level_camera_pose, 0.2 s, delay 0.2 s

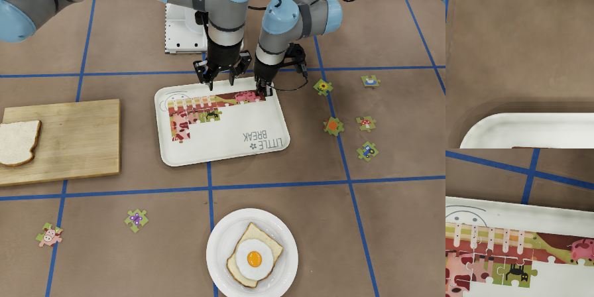R 30 667 489, 0 100 0, 95 0 30, 54. L 159 811 563, 0 100 0, 19 0 -98, 0. Camera 828, 5 91 41, 100 -5 0
R508667372500600500595500530054 L540703391500600500519500402000

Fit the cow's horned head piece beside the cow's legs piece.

R508666372500600500598501481055
